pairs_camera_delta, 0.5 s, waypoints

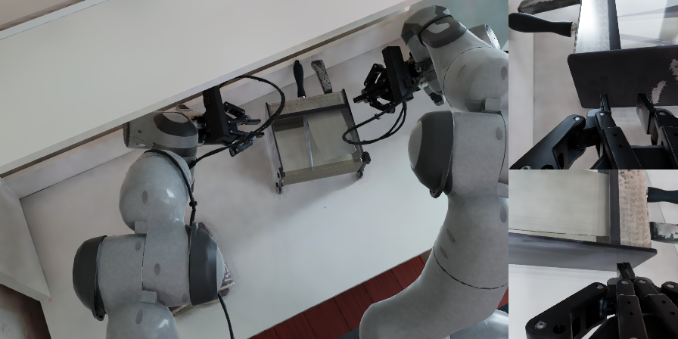R 262 -174 1318, -66 27 70, -22 -96 16, 0. L 7 -103 1332, 83 -6 55, 22 95 -23, 31. Camera 1256, 0 -39 -92

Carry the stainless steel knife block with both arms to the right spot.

R: position x=-1 y=+11 z=+26 rotation rx=-4.0 ry=+0.8 rz=-0.2 grip=+1 | L: position x=+8 y=-1 z=+6 rotation rx=-0.1 ry=-0.6 rz=+0.1 grip=+1
